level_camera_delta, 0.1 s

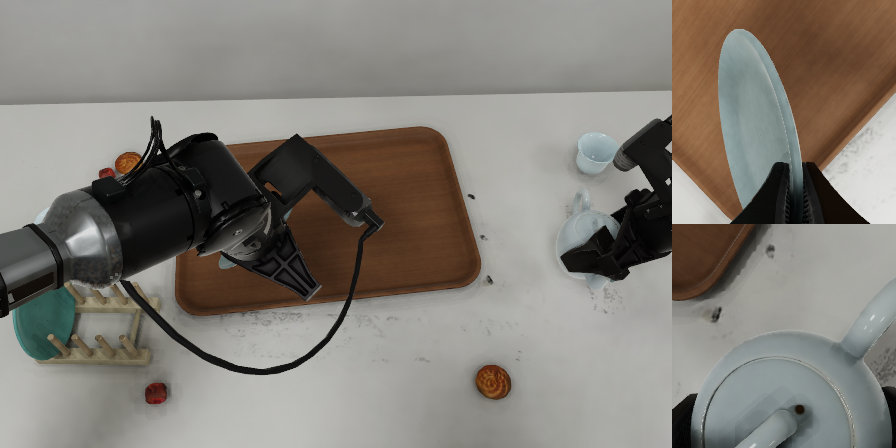R 284 586 362, -46 85 25, 72 20 66, 73. L -83 521 328, 3 91 40, 71 27 -65, 5. Camera 672, -1 83 56, 100 2 0

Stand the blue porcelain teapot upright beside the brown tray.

R500500500500500500494 L539520515511516512495
